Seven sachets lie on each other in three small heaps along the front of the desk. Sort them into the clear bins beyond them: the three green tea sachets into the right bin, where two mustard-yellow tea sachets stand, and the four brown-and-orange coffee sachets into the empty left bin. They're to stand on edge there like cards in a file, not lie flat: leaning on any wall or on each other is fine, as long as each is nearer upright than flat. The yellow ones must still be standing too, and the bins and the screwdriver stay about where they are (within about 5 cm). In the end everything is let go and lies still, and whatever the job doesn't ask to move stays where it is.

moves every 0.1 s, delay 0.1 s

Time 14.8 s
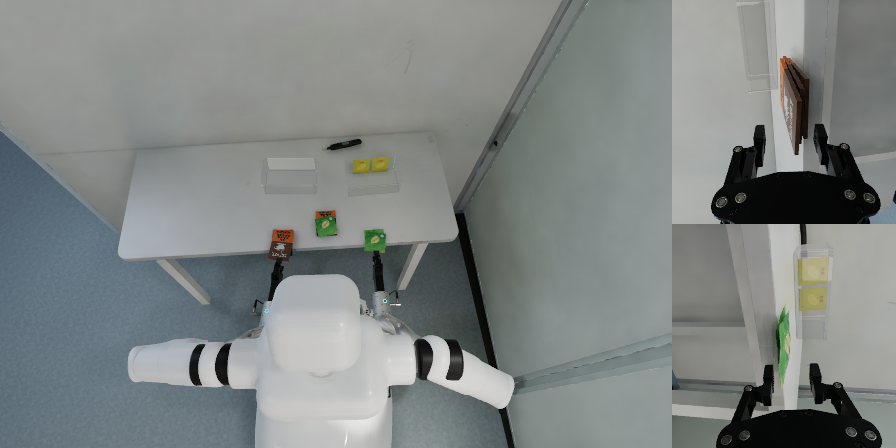C562 R532806384497511599500401511032e598769276 L453803375506512599498599488043e379763289

R503508517505501499500 L499510515505498499500e514516491
R502502520505501499500 L499505518504499499500
R501499521505500500500 L499503519503499500500
R501501516503500500500 L501500520504500500500
R502500512 L501499520504500500500
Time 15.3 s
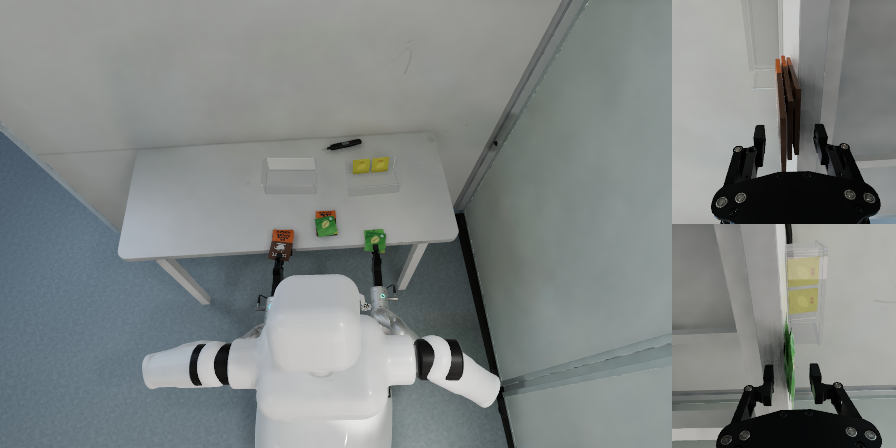C562 R532809392498502600500400502032e592774278 L452807383503504600499600496043e386770287

R501500506501500500468 L500499514
R501499503501500500468e496502497 L501499510502500500500
R501499502501501499480e496502497 L501500505501500500460e504504496
R501500501500501500495 L500499503501500500460e503503494
R501496501498500500495 L499501500500500499470
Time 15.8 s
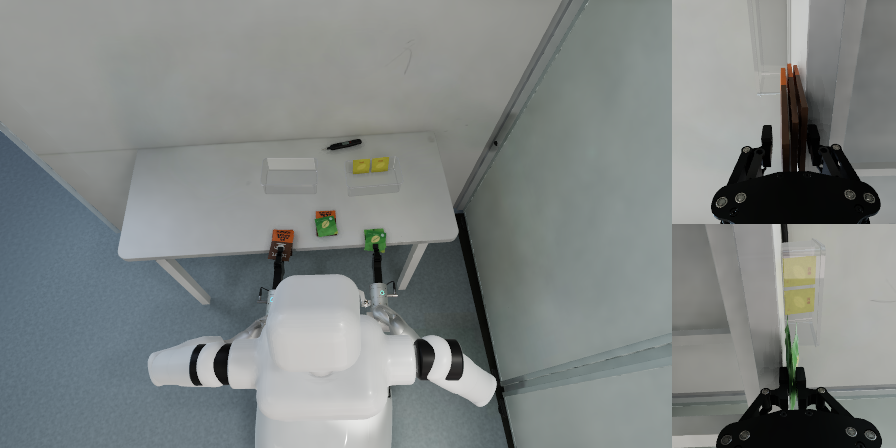C562 R533808394498500600500400500006e591774279 L452807388503500600499600500020e388772289

R500492502497500500495 L500499501500500499481
R499480508493500500495 L501494501498500500480
R498472512489499500495 L501490502497500500480
R496462520488499500495 L500479508494501500490
R494463525487499500495e511490537 L499472512489501500490
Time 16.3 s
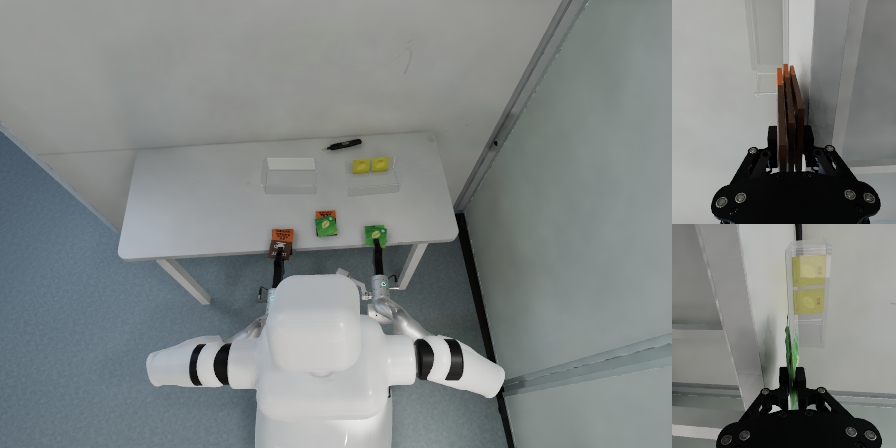C562 R533802397499516599500401516006e595771284 L453805389503505600500600495020e387770290

R495469520493499500495e503496524 L498469515491501500490e485482516
R499481511498500500495 L499475515493501500490e491487512
R500492506498501500495 L497482513494500501490
R500493505498500500495 L498483511496500501490
R499494504e495504498 L500486508497500500490
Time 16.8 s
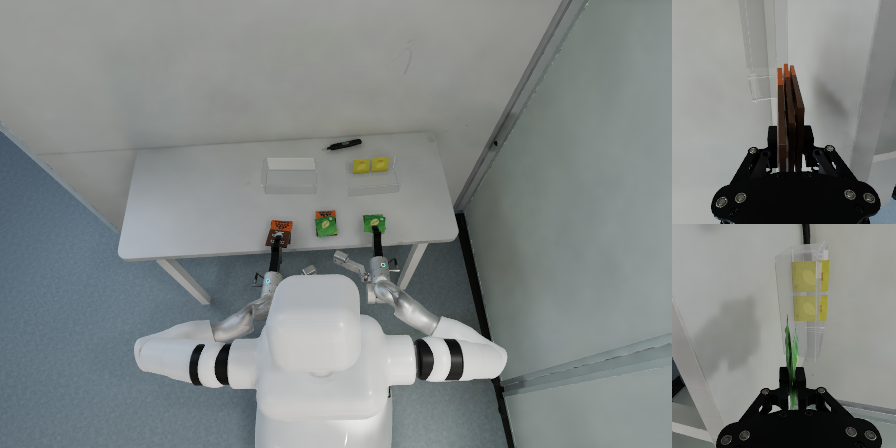C562 R531793404498529596500404529006e598769293 L452795395503523597499597477020e381763297

R500496503e493507494 L500490506
L500492505498500500490e500500500
L499494505e500500500
L500492505498500500490
Re493506493 L501493505497501500490
